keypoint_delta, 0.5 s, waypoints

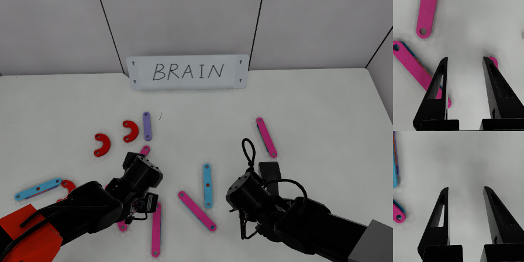R 141 763 228, -5 85 53, 100 4 4, 35. L -151 778 251, 7 89 45, 98 1 -18, 36. Camera 847, -1 87 48, 100 1 0

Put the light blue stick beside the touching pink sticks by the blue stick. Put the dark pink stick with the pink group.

R376505550504510486513506485 L447496585530498479531500510
